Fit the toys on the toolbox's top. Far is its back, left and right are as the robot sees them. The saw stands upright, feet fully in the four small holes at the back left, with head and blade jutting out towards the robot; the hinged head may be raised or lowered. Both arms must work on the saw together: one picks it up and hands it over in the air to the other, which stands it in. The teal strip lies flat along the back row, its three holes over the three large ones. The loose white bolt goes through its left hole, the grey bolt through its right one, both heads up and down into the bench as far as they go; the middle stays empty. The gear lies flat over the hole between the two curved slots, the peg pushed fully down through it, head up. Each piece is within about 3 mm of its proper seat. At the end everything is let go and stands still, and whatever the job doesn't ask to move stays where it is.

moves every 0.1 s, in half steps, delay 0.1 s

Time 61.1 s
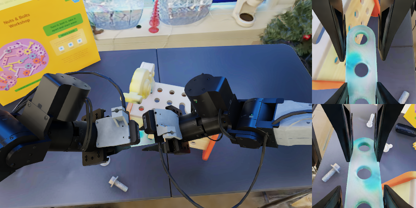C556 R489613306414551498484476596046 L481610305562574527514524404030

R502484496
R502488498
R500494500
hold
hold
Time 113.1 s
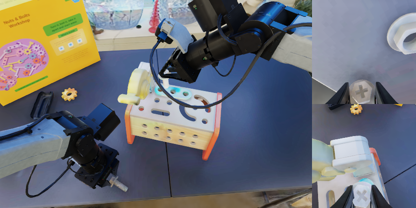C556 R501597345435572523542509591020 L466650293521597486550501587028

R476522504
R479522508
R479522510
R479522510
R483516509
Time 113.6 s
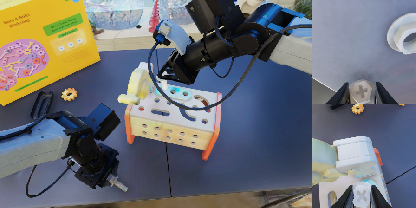C556 R500598344435573522541509591020 L466650293521597486550501587028

R490504505
R496492504
R498490504
R500494502
hold
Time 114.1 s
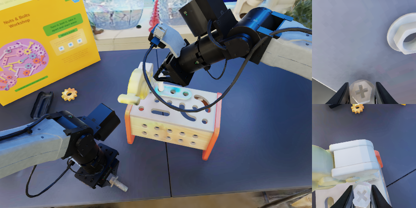C556 R498600345435573522541508591020 L466650293521597486550501587028

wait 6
R504504504
R505506508
R505508510
R505508510
R503508508
R503506506
R503506506
R503504506
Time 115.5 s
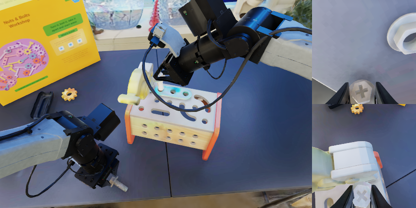C556 R498600345435573523541508591020 L466650293521597486550501587028

R503504506
R504504504
R502502502
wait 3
R500504498
R500506498
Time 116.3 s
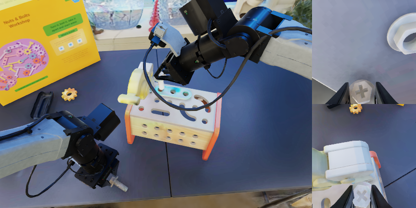C556 R498600346435573523541508591020 L466650293521597486550501587028

R500510498
R502516496
R502520496
R504524494
R504516494
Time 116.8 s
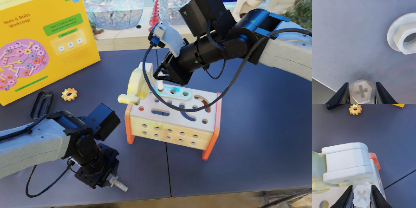C556 R498601347435572524541507591020 L466650293521597486550501587028

R504514494
R504508494
R502508496
R500508496
R500510498
R498510498
R498512500
R496512500
R496512502
R498510500
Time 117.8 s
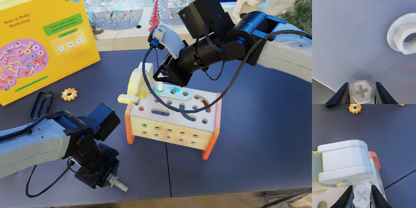C556 R498603347435573523541507591020 L466650293521597486550501587028

R500508500
R500504500
R502506498
R502506498
R502506498
R502506498
R500506498
R500504498
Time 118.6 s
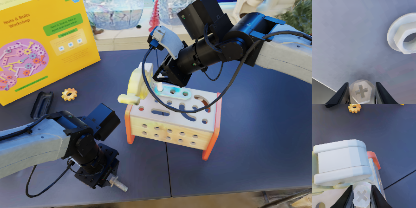C556 R498603347435573523541508591020 L466650293521597486550501587028

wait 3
R500504498
R502506498
R502504500
R502502500
hold
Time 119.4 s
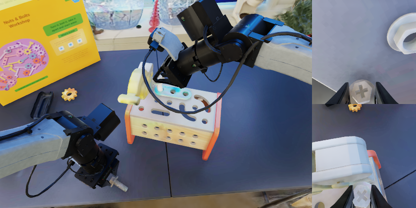C556 R498604347435573523541508591020 L466650293521597486550501587028

R500502498
R500502498
R498504498
R496504500502500502490
R496506500
R498504498504500504490
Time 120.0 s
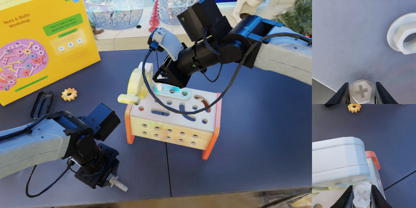C556 R497605348435572523541508591020 L466650293521597486550501587028

R500498496505500506490
R502490494507500509490
R505474492511500511490
R505458492515502513490
R507458491515502513490
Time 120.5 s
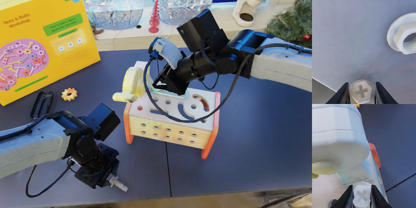C556 R497611348433571524540508591020 L466650293521597486550501587028

R509458493515502513490
R509458493515502511490
R509460493515502511490
R509462493515502511490
R511462493515502511490
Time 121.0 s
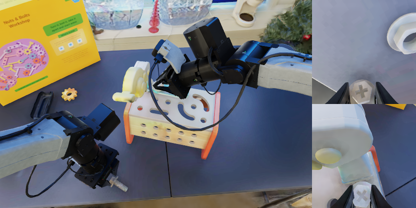C556 R498611347429565527540505592020 L466650293521597486550501587028

R511462493515502511490
R509462493511504507490
R508462495510504505490
R506462497508504505490
R506462495508502505490
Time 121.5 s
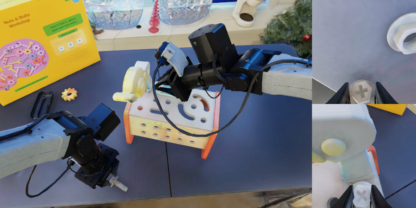C556 R498612347426561530539503592020 L466650293521597486550501587028

R506462495508502503490
R504462496506502502490
R502470498506502502490
R500482500
R498492500
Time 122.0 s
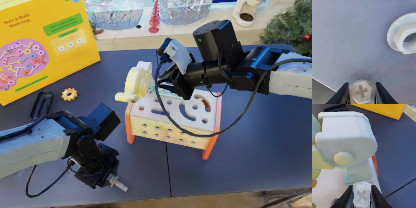C556 R499607346426559532540501592020 L466650293521597486550501587028

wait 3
R498504500
R498510500
R498516500
R500522500
R500528498
R502534496
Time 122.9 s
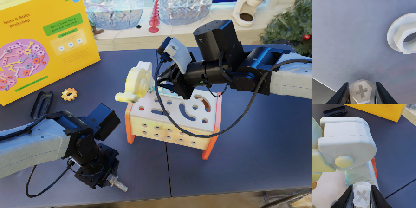C556 R499608346426558533540500591020 L466650293521597486550501587028

R502534498
R502532498
R500528498
R500524498
R500522498
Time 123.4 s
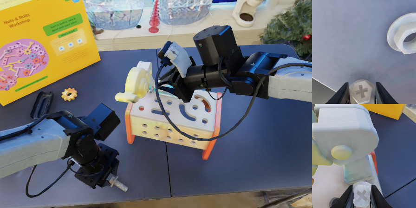C556 R499610346425558533540500591020 L466650293521597486550501587028

R500522498
R500522498
R500518500
R500516500
R500514500
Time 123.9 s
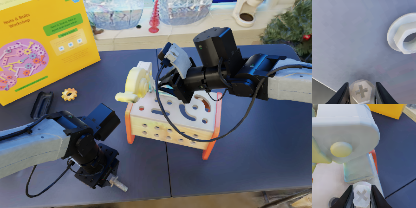C556 R499611346425558533540500591020 L466650293521597486550501587028

R500514500
R500512500
R500512500
R500512500
R500512500
R500510500
R500510500
R500506500
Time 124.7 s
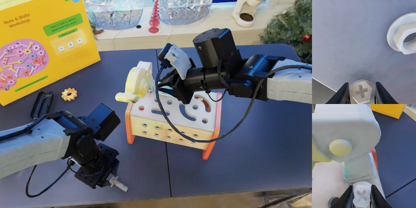C556 R499611346425558533540500591020 L466650293521597486550501587028

hold
hold
R500502500500500500514 L500500500500500500480
R500502500500500500513 L500500500500500500480
R500502500500500500509 L500500500500500500489
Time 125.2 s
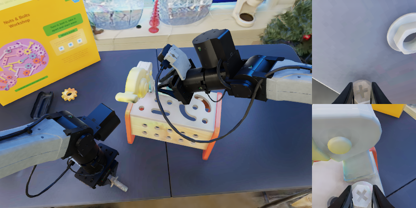C556 R499612346426558533540500591027 L466650293521597486550501587020

L500500500500500500489
L500500500500500500489
hold
R504494502 L500490500
R506490502 L500480502
R512478501 L508456501506502499490
R516468497 L518432505514504495490
R521456494 L534414505527508490490
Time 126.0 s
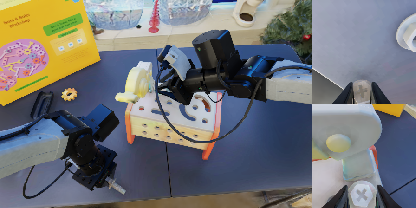C556 R500612346426559532540500592032 L465648291520597485551503586020

R523442492 L540408501535510489490
R518442496 L530430498529508492490
R524434502503504506500 L526430496529506492490
R531426509505504508500 L527428494531506493490
R531422511505506508500 L527430494531506491490
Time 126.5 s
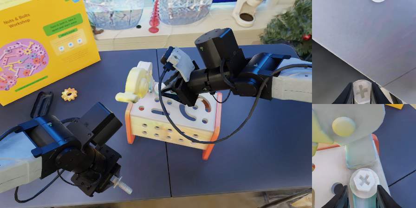C556 R503613344429563530540501592032 L472633289526596501557484580020

R541418515507506511500 L524422496531506489490
R551420518507508509500 L523418494533506487490
R551424518507508509500 L522422496531506487490
R555432517505508506500 L522416498531506485490
R559440515504510504500 L520412500532506483490
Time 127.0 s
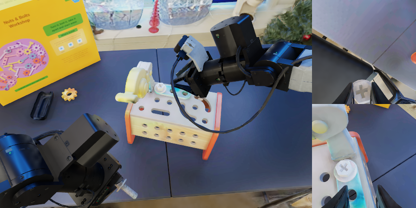C556 R511607348431564535546501589032 L476620284535592516561464570020

R557448515504508504500 L520414500530506482490
R559446515504510504500 L516408501532506483490
R561446515504510504500 L516404503532506483490
R557446513504510504500 L514408503532506483490
R557444515504510504500 L510404505534508483490
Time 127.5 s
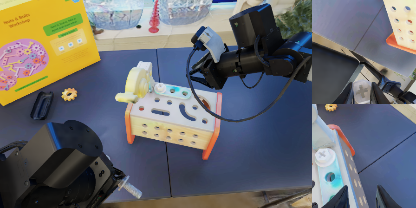C556 R523604353436566539553502585032 L479602282548582531559443558020

R557444515504512502500 L507400507533510485490
R557442517506512502500 L507396509535510485490
R552434520508514503500 L505396512537510489490
R552428524508514505500 L501398514537510491490
R550422528510516505500 L501396518537510493490
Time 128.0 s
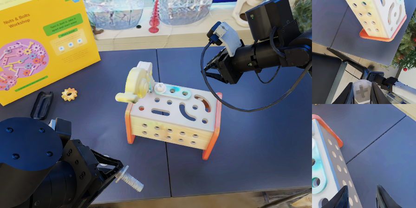C556 R532604355442571540559503581032 L481586282558570541555429543020

R540416529511514507500 L498398524538508497490
R532416525513512507500 L498398530540508499490
R526420520513512507500 L497404534540506503490
R521426516513510507500 L501412542539506509490
R515428513513508507500 L506420553541504515490
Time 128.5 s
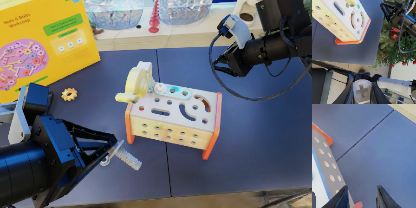C556 R538602358446573542564503577032 L481567285564556552553419523020

R513432511513506507500 L505432555537504517490
R511432509513506509500 L507438563538502523490
R511434509513506509500 L510440571538502527490
R509436507513504509500 L511452565534502525490
R509436507513504509500 L516466572532502531490
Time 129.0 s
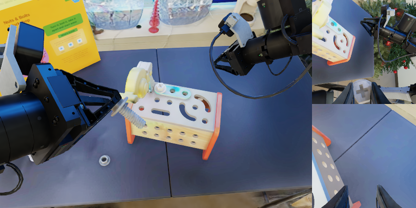C556 R539601359446572543565503576032 L483554296561550562561421504020

R507440507511504507500 L520472578531502533490
R504458504508504505500 L518476574528500530490
R502484500 L520492576525500534490
R502506500 L523496580523500536490
R500510500 L523500580521500534490
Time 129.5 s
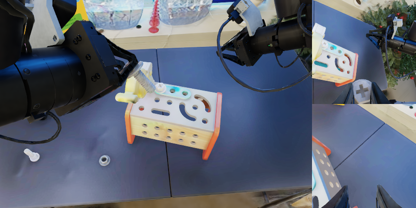C556 R540592360445567549566500575032 L488550309553550568574433492020

R500510498 L525516580519500536490
R500508500 L527522581517500538490
R500508500 L527524581517500538490
R498508500 L530534579515500537490
R498508500 L528544577513500537490
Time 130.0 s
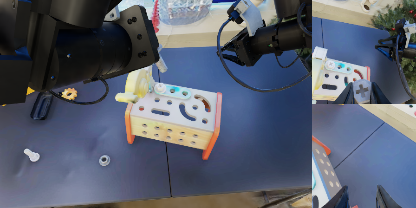C556 R540592360445568549567500574032 L496555323543554572586451485020

R498508500 L530548575513500537490
R498508500 L517532556510500529490
R498506500 L520536550510500529490
R498506500 L524538548510500527490
R500506500 L534552555509500531490
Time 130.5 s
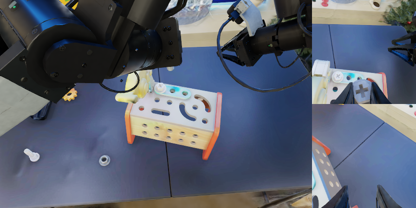C556 R540592360445568549567500574032 L502564332534559574593469482020

R500506500 L529546543506500525490
R498506500 L529552539506502527490
R498506500 L531552537508502527490
R500506500 L539560537507502531490
R500506500 L532552529506502525490
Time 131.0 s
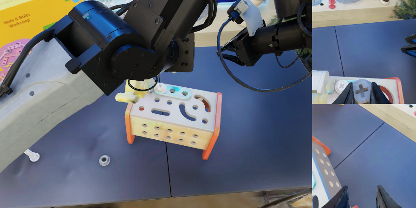C556 R540592360445568549567500574032 L507574340525562574597484480020

R500506500 L532558523504502524490
R500506500 L530556521506502525490
R500506500 L536562521506502525490
R500504500 L531556519504502522490
L527548514504502518490
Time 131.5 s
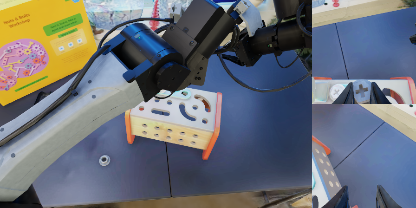C556 R540593360445568549567500574032 L514587343518565574597498478020

L519534512507502513490
L517530509507502511490
L513540507503502512490
L510546505501500516490
L512546505501500514490
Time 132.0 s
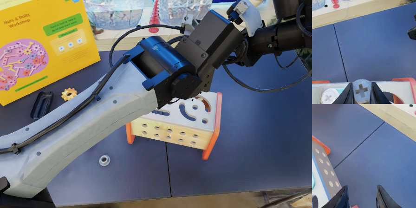C556 R540593360445568549567501574032 L517591344517564575597503476020

L512548505501500512490
L510548505501500510490
L506550502499500512490
L504540500499500510490
L504528502501500508490
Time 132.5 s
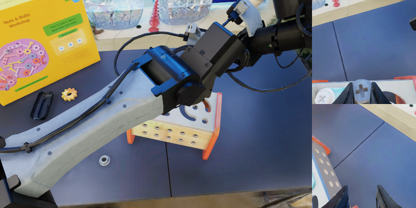C556 R540593360445568549567501574032 L518596344515564575597506476020

L502524502501500508490
L502520502501500508490
L502516502501500506490
L502516502501500506490
L502516502
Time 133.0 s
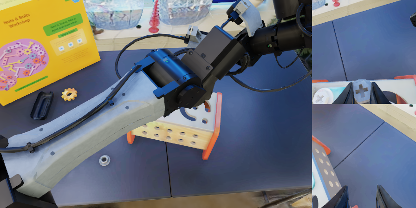C556 R540593360445568549567501574032 L519597344515564575597507476020

L500514502
L502512502
L502514502
L502510502
L502506500
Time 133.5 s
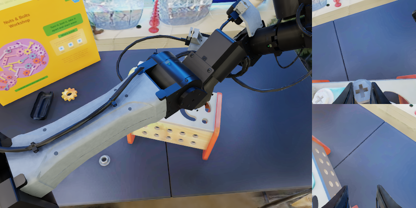C556 R540593360445568549567501574032 L519598344513564575597509476020

hold
hold
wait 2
L504500498500498500490
hold
L504498498
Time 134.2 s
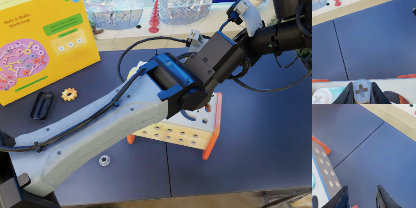C556 R540593360445568549567501574032 L519600344512565575596510475020

L502486502
L500486502
L500486502
L500486502
L500486502
L500488502
